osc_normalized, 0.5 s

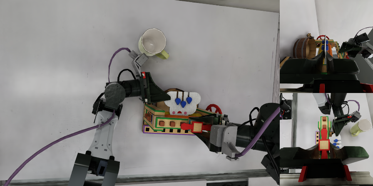R 334 -36 210, 4 84 -54, 100 -5 1, 31. L 415 20 118, 15 -99 0, -1 0 100, 6. Camera 449 208 702, -5 -17 -98, 4 -99 16

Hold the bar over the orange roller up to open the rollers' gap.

[0.009, 0.008, -0.006, 0.009, -0.022, 0.012, 0.56, -0.001, -0.001, 0.000, 0.001, 0.000, -0.004, 1.00]
